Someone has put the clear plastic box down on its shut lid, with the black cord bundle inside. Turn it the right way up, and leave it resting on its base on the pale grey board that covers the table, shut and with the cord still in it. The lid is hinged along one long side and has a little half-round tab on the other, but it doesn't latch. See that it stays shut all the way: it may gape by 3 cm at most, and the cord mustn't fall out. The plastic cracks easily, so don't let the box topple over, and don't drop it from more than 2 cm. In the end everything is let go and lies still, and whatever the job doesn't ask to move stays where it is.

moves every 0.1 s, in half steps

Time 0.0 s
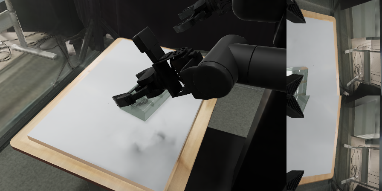C541 R531627499423560521527500596108e655552462 L485627400434560545555497584108e591554326

R498508494496488496460 L498508506498516498460
R495514490492476493460 L493514512494532498460
R490512495494470494460e501506592 L483516507492536499460
R492514495495470492460e497506596 L485516509492536497460
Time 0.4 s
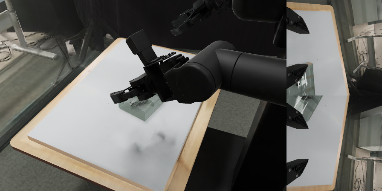C541 R530630496424565504510506599065e655553472 L485630402447563556572498570067e581555320

R492516493497470490460 L485518509492536497460
R490514495495472492460 L485516511494538500460
R490516493494470494460 L485520511494538500460
R490518497494470494474 L485520511492536499471
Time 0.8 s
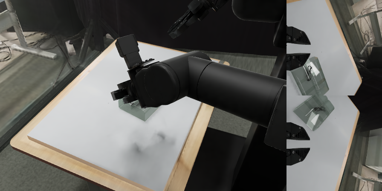C541 R529634493430569484488511599013e651555487 L483634405465567566588499547016e565557313

R490520493495472492487 L487520513492536497484
R488518495495472492500 L487520513494536498500
R489520489493470491500 L485522513494536500500
R489522491495470492500 L489524513492538499500
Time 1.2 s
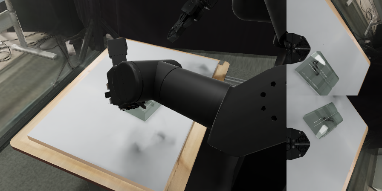C541 R528639490440572466469518593002e644558501 L482639408486571569598499522002e548558310

R487524489494472494500 L489524515492538497500
R487524487492472493500 L487524517494536498500
R487524485493470491500 L487524517494536500500
R485524487495470492500 L489526517494536500500
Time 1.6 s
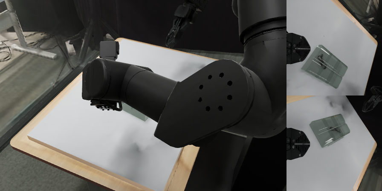C541 R526643487451573452453525585002e636560511 L481644411504574567600497497002e534560312

R483526487494470494500 L489526519494538498500
R483528487492470493500 L487528519494538498500
R483530487495472492500 L484528523494536500500
R481530487494472494500 L488530523494536498500
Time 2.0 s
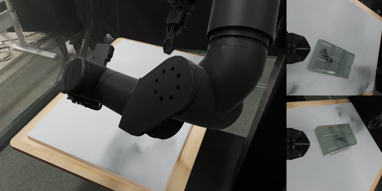C541 R524650483470572438436534569002e621564518 L481651414527577558594493466002e520565323

R481528485492470493500 L490530523494536498500
R481530485493472491500 L488530523494536498500
R479528484494474494500 L490528521496532498500
R481524485496478496500 L489524519496526500500
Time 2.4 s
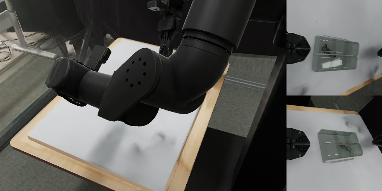C541 R522656479488570430426541553002e607569519 L480657418541578547582490444002e511570335

R485518489496482496500 L491520513496522500500
R490510493498490498500 L493508512498512500500
R490508495498492500500 L495508508498510500500
R494510494496490498500 L498512506498512500500
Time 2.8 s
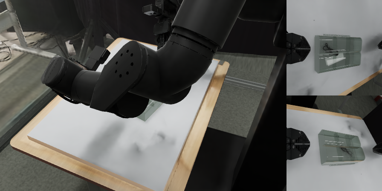C541 R521659477496568427423544546002e600571518 L480660420546579540576488436002e507571343

R492512493498490498500 L497512510498512498500
R492512493498490498500 L497510508498512498500
R493510491496490498500 L495510510498514500500
R492508493498492498500 L495510508498512500500
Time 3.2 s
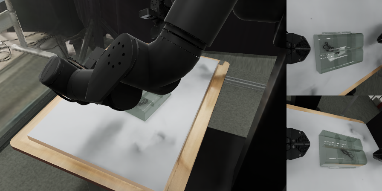C541 R520661476502567426421546539002e595572517 L479663421551579535569486429002e503572349

R494504498 L496504506
hold
hold
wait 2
R501520480 L507520488
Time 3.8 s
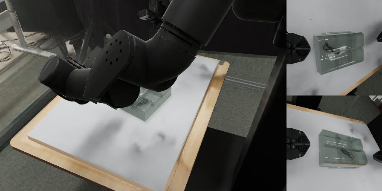C541 R520662475503567426420546539002e593573516 L479663421551579534568487428002e503572351

R503536464 L514536477
R505530464 L514532477
R498526474 L516528497
R489526481 L515524515
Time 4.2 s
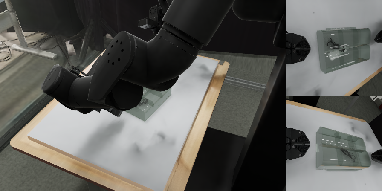C541 R519668469503567426420547538002e591576512 L482670419551579533568486428002e503573353

R487522483 L515520519
R491510491 L505510510
R493506491 L507506509
R489506491 L507506511
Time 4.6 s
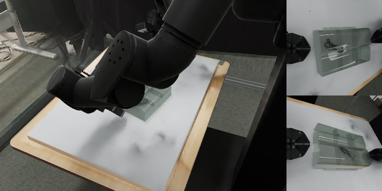C541 R518671467503567426420547538002e588577510 L483672422551579533568486428002e504574355

R489506487 L511506513
R491504491 L509506509
R493502491 L509504509
R493502491 L511502511
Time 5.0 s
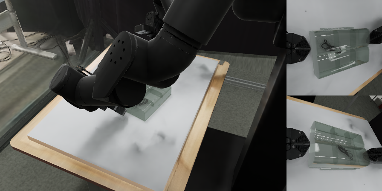C541 R516671465503567426420546538002e586578509 L485672424551579533568486428002e504574356

R493500489 L511502511
R494500494 L508502507
R494498496 L508502505
R494498496 L508500505
R494498496 L508500505
R494498494498500502504 L508500505
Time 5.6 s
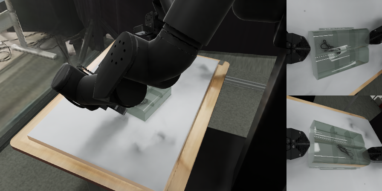C541 R516672465504567426421547539001e586578508 L485673424551579533568486428002e505574356

R496498494498500502505 L508500505
R496496496500500502505 L506500504
R496496496 L506500504
R496496494 L506500504
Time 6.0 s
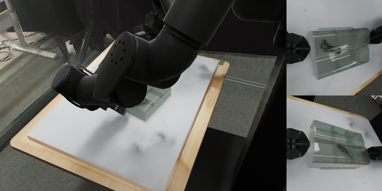C541 R515672465503568426420546539001e586578508 L485673424551579533568486428002e505574356

R498496494 L506500506
R498496494 L506498506
R498498496 L505498508
R498498496 L507498509
R498498496 L507498509
R498498496 L506498506
R498496496 L506498506
R492490501503498510500 L497492512509502509500
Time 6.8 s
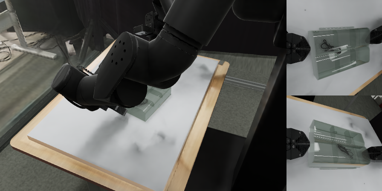C541 R515672465503568427420545539001e587578509 L485673424550580534569487428002e505574355

R485484507510498521500 L491484517517504517500
R481476509514498529500 L487476519524508522500
R481472511516496533500 L484472521526510524500
R479470510516494533500 L482472523526510526500
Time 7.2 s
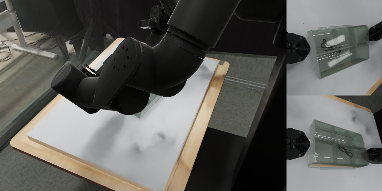C541 R511668468489576436412522542001e595576512 L480669427538581544565511425002e506573348

R479470510518496533500 L482472523526510528500
R479472510518496533500 L484472521526510526500
R483474509516494531500 L484474521524510526500
R481476509518494531500 L482476523524510528500
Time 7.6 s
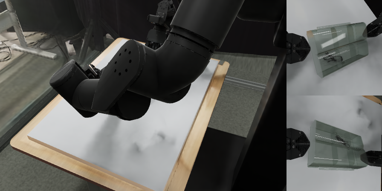C541 R506664471474579445409498541001e602573515 L476665430526580555556534425002e507572343

R479476510518494531500 L482476523524510528505
R483478507518492531500 L486478521524510528505
R485480507518494531500 L489478519524512528500
R496484498518494531500 L499480512522512528500
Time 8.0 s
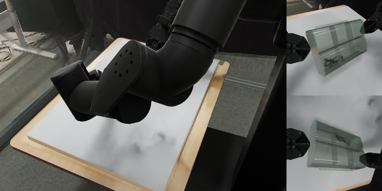C541 R502660475457579456411471536001e608571516 L471661434513574566541557429002e507570340

R505486490520492532500 L506482506522510530500
R511494487509494517500 L512490503513506515500
R511498485 L512496501
R501496490 L506496504
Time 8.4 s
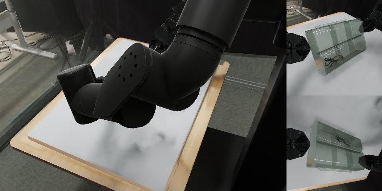C541 R502658475447576462415456530001e612569517 L470659434506569572530568433002e509569336

R501496492 L506496504
R501496492 L506496504
R501496492 L506496504
R501496492 L506496504
R501496492 L506496504
R501496492 L506496504
R501496492 L506496504
R501496492 L506496504
R501496492 L506496504
R501496492 L506496504
R509494487509496513500 L514492499511504513500
R517490481516494525500 L523488494518508525500
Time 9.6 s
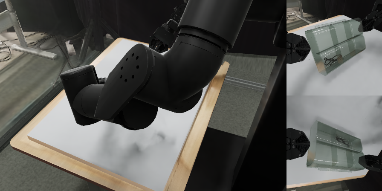C541 R502657475442574465418449527001e614569516 L471658434502565576524573436002e511569334

R530496472518494527500 L533492486518510527500
R532498472518494527500 L531492488520510528500
R532500470518492525500 L531494486520508528500
R530502472520492526500 L533498486518508527500
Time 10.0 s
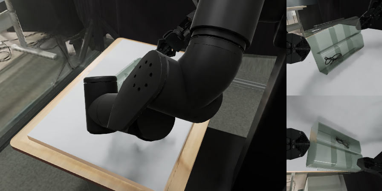C541 R506656472428564473431429514001e620567514 L475656431494554584502584446002e516567327

R530502474520494526500 L535498487518508527500
R530504474518494525500 L535500487518508529500
R530506474520494526500 L535500487516508529500
R528504476522494526500 L535498487516508527500
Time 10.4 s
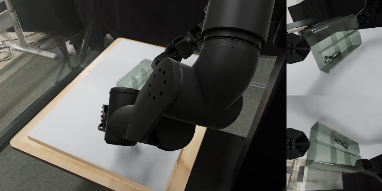C541 R511656468417552480447415498001e625568510 L479655427487540591479588458002e522567324

R528504474520494526500 L535496487518508529500
R528502474520496526500 L535498485518508529500
R528502474522496526500 L537500485516506529500
R528502474522494526500 L533500484516506529500
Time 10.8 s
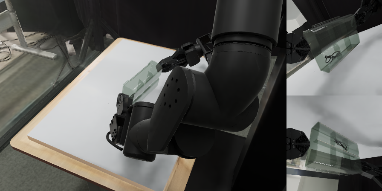C541 R515655465409539485463408484001e627571504 L483654424484527595459586469002e528569324

R528502474520494522500 L535500485514506527500
R528502474518496521500 L533500484512504527500
R530504472511498509500 L535506483503502512500
R532510472507498492500 L540512481492500497500
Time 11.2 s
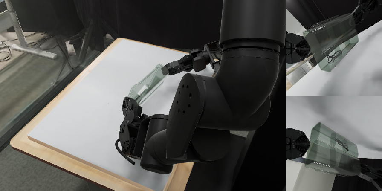C541 R521656461405530487475408471001e629573497 L489655420482518597446580475002e533571324

R532506470501498482500 L540508481481498487500
R534506470498498476500 L540510481476498478500
R534508470496498472500 L544510481474500476500
R532510472496498472500 L540510481472498478500
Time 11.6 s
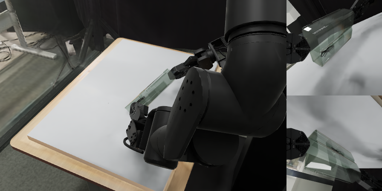C541 R526658457412545488459413472001e632570499 L494658416482536592457581460002e532564317

R530510474494496471500 L537510483474500478500
R528512476494494471500 L535512485474500476500
R524512480496494474500 L529514488472500476500
R519514481496494474500 L525514490474502478500
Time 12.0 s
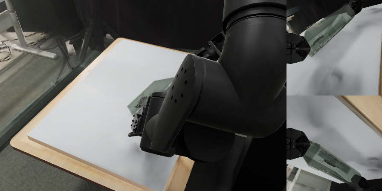C541 R533663453426565483439425474001e633567504 L501663411490561579474575439002e528557312

R511514485494492473500 L516512495473502480500
R507512488494492473500 L510510499474502478500
R500510496494492473500 L508508503476504478500
R496510498494490473500 L504508504475504480500
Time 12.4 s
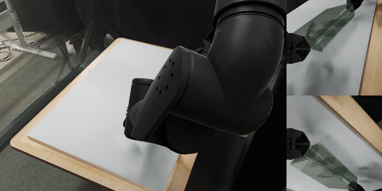C541 R537667450444579476425439474001e629566508 L504667408503577563485563424002e524557313

R492510501496490476500 L501510508474504478500
R490510503494490477500 L501512508474504478500
R488508503494488477500 L495510510475504480500
R485510509494488477500 L499508512478504478500
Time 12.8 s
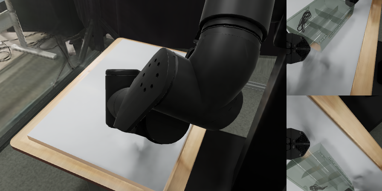C541 R538670449464587467416454470001e623568512 L505671407519588545492547412002e518562320

R483508511493492481500 L495506512481504481500
R483506511495494486500 L495504512485504485500
R489502511498496494500 L494502504492502493500
R493498516 L490498499
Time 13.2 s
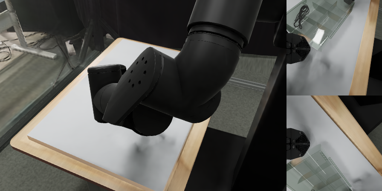C541 R537672450474589463414461468001e618569514 L505672407527589536494539408002e515565326

R506492521505500508500 L487492489508500507500
R512488531511502515500 L478488478511498513500
R527474540519502519500 L471470462512498521500
R533456547522502524500 L467452455516498529500
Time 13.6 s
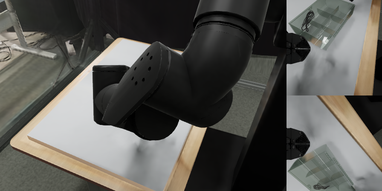C541 R538666455461587471420452464002e623564516 L500666404517587546489548413002e516560319

R528472528513500513500 L480470468509500519500
R519498511 L499494484
R503504512 L494500496
R501504512 L492502495
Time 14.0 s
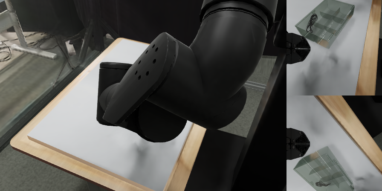C541 R541663456458587473422451463002e627560518 L500664402513587548487549414002e517555314

R501504512 L492502495
R501504514 L492502495
R501504510 L492502495
R502502506 L494502496
L496500498
